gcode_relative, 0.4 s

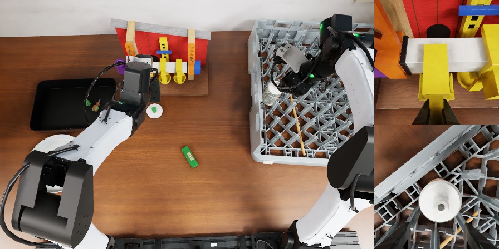R 442 -277 147, 24 24 -94, 72 -70 1, 46. L 482 138 115, 76 -4 -65, -4 -100 1, 10. Camera 70 27 792, 36 -1 -93, -4 -100 0

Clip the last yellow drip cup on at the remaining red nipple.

T1 G91 G1 X0.0 Y0.0 Z0.0 A0.0 B0.0 C0.0 S45.7
T2 G91 G1 X8.8 Y-0.7 Z-1.8 A-0.3 B-0.2 C-0.2 S0.0
